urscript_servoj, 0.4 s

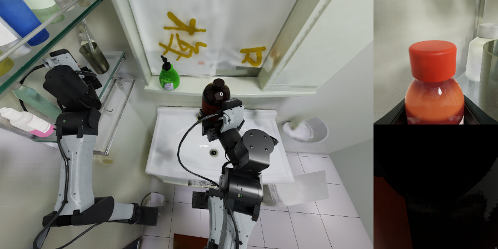R joints -9 48 78 -32 -32 -2, 257 -204 491, 98 17 -3, 17 -98 2, 75. L joints 7 95 118 -23 -33 1, 466 240 545, 89 45 0, 45 -89 -2, 42. Camera 20 -94 828, 50 -5 -86, -16 -99 -4
servoj([-0.1547, 0.8316, 1.3584, -0.5631, -0.5557, -0.0400]) # right
rq_move(61) # right
servoj([0.1240, 1.6509, 2.0578, -0.4005, -0.5770, 0.0239]) # left
rq_move(145) # left

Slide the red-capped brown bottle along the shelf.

servoj([-0.0906, 0.8838, 1.4197, -0.5799, -0.4738, -0.0180]) # right
rq_move(119) # right
servoj([0.1272, 1.6425, 2.0285, -0.3642, -0.5741, 0.0238]) # left
rq_move(202) # left
